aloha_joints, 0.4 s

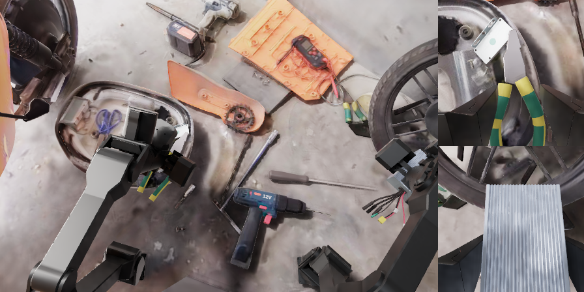R joints -42 67 59 -49 3 5, 214 -436 183, 37 -40 -84, -74 -67 0, 60. L joints -15 69 54 -48 7 14, 269 136 144, 40 -24 -88, -51 -86 0, 39. Camera 32 1 853, 34 1 -94, 2 -100 -1
[-0.262, 1.203, 0.936, -0.836, 0.124, 0.246, 0.46, -0.736, 1.165, 1.025, -0.854, 0.047, 0.080, 0.70]

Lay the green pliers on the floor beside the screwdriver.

[-0.248, 1.182, 0.914, -0.833, 0.124, 0.242, 0.47, -0.736, 1.165, 1.025, -0.854, 0.047, 0.080, 0.22]
